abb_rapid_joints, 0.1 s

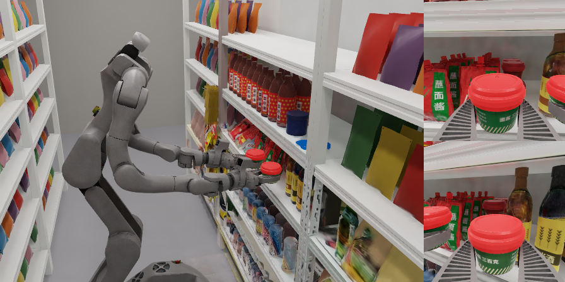R joints -69 -10 -9 -102 3 0 20, 574 -38 103, 84 52 -16, 52 -85 1, 83. L joints 76 3 29 -107 4 0 38, 530 105 111, 97 17 -17, 17 -99 0, 82. Base. Camera 153 -1653 864, 9 93 -34, 100 -10 0
T_ROB_R: MoveAbsJ [-68.6,-10.5,-9.4,-102.3,3.3,-0.4,19.9], vmax, fine, tool0;
T_ROB_R: g_MoveTo 82.8;
T_ROB_L: MoveAbsJ [75.9,3.1,29.3,-106.6,3.8,-0.3,38.4], vmax, fine, tool0;
T_ROB_L: g_MoveTo 82.2;
Set_base [0.0,0.0,0.0];

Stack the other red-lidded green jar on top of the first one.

T_ROB_R: MoveAbsJ [-69.0,-11.4,-8.2,-103.6,4.5,-1.2,21.2], vmax, fine, tool0;
T_ROB_R: g_MoveTo 59.7;
T_ROB_L: MoveAbsJ [74.4,1.7,30.2,-102.7,4.9,-2.2,40.0], vmax, fine, tool0;
T_ROB_L: g_MoveTo 60.3;
Set_base [-0.1,0.1,0.0];
